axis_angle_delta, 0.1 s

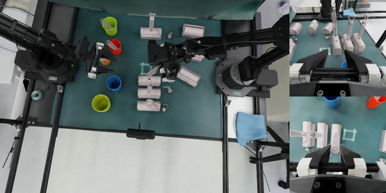R -46 -51 186, -5 44 -90, 99 12 1, 20. L -39 144 168, -11 -96 -27, -99 11 1, 42. Camera -315 -9 901, 20 1 -98, 8 -100 1

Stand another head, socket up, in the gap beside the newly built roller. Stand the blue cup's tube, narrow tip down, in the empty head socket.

right position: -0.1 -0.1 -1.1; rotation: -0.99 -0.03 -0.15 2.6; gripper: 0.0
left position: 0.0 0.0 0.0; rotation: -0.90 0.07 -0.42 0.1; gripper: 4.2
